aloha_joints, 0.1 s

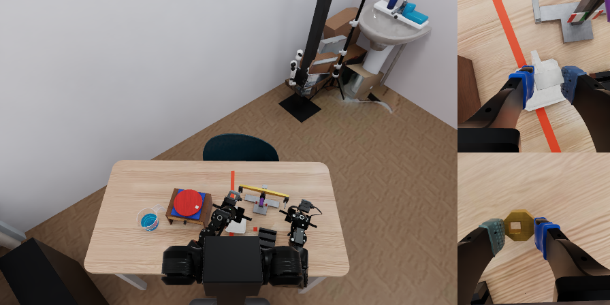R joints 9 22 10 73 20 -12 -46, 299 -296 62, 39 -17 -90, -44 -90 -2, 30. L joints -15 -5 38 104 -8 17 68, 297 -17 171, 55 -25 -80, -39 -92 2, 27. Camera -180 -2 1279, 57 1 -82, 1 -100 -1
[-0.266, -0.095, 0.656, 1.808, -0.144, 0.290, 1.193, 0.28, 0.163, 0.382, 0.175, 1.274, 0.354, -0.201, -0.807, 0.31]

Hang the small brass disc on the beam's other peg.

[-0.359, -0.172, 0.652, 1.800, -0.287, 0.140, 1.158, 0.13, 0.015, 0.329, 0.203, 1.386, 0.351, -0.205, -0.611, 0.20]
